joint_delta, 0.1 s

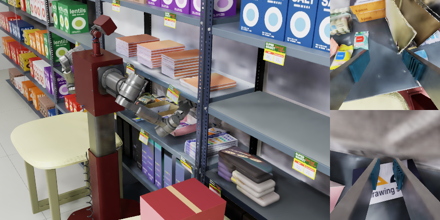R joints 144 -85 35 53 20 -49 -146, 650 -240 64, 71 15 -69, 21 -98 0, 24. L joints 65 53 121 120 -22 -78 147, 377 287 63, 71 -10 -70, -17 -98 -4, 62. Camera -848 -1966 1091, 50 78 -38, 84 -54 0

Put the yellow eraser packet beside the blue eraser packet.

R500500500500500500500499 L492458499468458532505499
